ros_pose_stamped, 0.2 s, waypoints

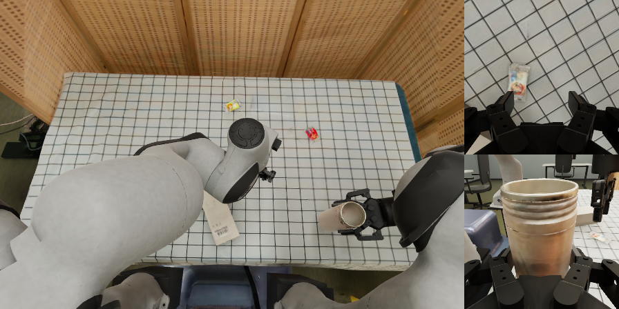R 251 -316 148, -14 94 -30, 99 15 0, 63. L 388 -78 105, 8 -13 -99, -49 -87 7, 68. Camera 149 -17 863, 36 1 -93, 5 -100 1
right_pose: {position: {x: 0.2514, y: -0.3162, z: 0.1483}, orientation: {x: -0.527, y: -0.612, z: -0.385, w: 0.447}}
right_gripper: {position: 0.0629}
left_pose: {position: {x: 0.3877, y: -0.0783, z: 0.1053}, orientation: {x: 0.966, y: -0.249, z: 0.054, w: 0.052}}
left_gripper: {position: 0.0679}

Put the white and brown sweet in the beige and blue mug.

right_pose: {position: {x: 0.2514, y: -0.3163, z: 0.1485}, orientation: {x: -0.527, y: -0.614, z: -0.381, w: 0.447}}
right_gripper: {position: 0.0236}
left_pose: {position: {x: 0.3947, y: -0.0421, z: 0.0587}, orientation: {x: 0.948, y: -0.289, z: 0.126, w: 0.048}}
left_gripper: {position: 0.0683}
